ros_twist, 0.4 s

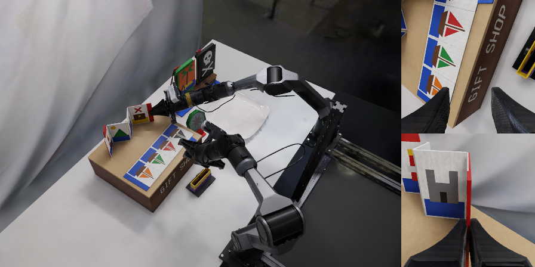R 549 105 179, 63 75 -18, 77 -64 0, 3. L 280 210 232, 60 -1 -80, -76 -31 -57, 39. Camera -109 693 1158, 36 -49 -79, -81 -59 0

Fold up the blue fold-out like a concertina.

right_twist: {linear: {x: -0.002, y: -0.002, z: 0.001}, angular: {x: 0.00, y: 0.00, z: -0.01}}
right_gripper: {position: 0.018}
left_twist: {linear: {x: 0.110, y: 0.002, z: -0.043}, angular: {x: -0.31, y: 0.15, z: 0.61}}
left_gripper: {position: 0.040}
